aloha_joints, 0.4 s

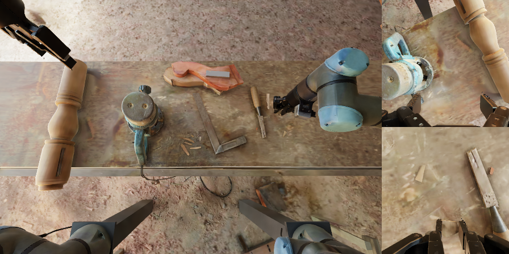R joints 81 -74 118 -134 -90 6, 514 -349 42, 0 0 -100, 24 97 0, 26. L joints 71 -87 84 -87 -90 7, 529 363 348, -1 0 -100, 42 91 0, 84. Camera 258 32 669, 28 0 -96, 0 -100 0
[1.244, -1.515, 1.457, -1.516, -1.579, 0.122, 0.96, 1.409, -1.292, 2.056, -2.345, -1.578, 0.099, 0.30]

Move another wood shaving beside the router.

[1.244, -1.515, 1.457, -1.516, -1.579, 0.122, 0.96, 1.518, -1.362, 2.066, -2.284, -1.578, 0.207, 0.01]
